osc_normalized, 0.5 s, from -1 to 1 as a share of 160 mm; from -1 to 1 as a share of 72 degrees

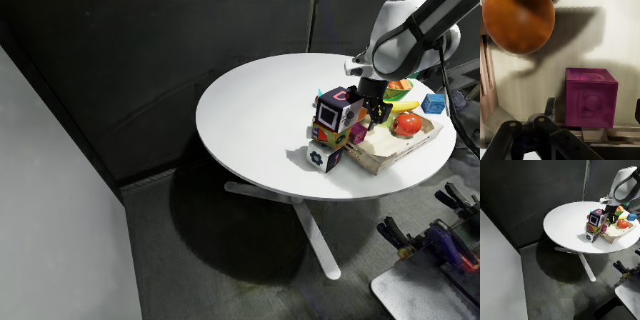R 561 -35 75, 0 0 -100, -100 -8 0, 80. Camera 148 550 571, 65 -25 -71, -43 -90 -8

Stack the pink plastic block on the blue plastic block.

[0.021, 0.014, -0.108, -0.001, 0.005, -0.003, -0.82]
